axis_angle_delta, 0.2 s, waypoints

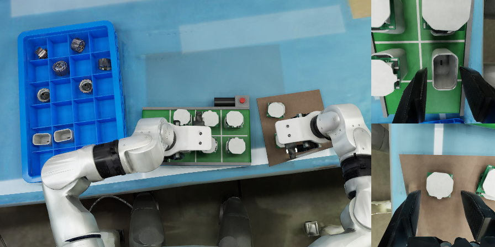R 289 -225 38, -6 33 -94, 98 18 0, 48. L 260 27 71, -1 -25 -97, -100 -2 1, 37. Camera 159 -10 859, 19 4 -98, 2 -100 -3

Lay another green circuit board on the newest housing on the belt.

right position: 0.0 0.5 -1.4; rotation: 0.00 0.06 -1.00 1.6; gripper: 4.9
left position: 0.2 0.4 1.6; rotation: -0.31 -0.95 0.09 0.4
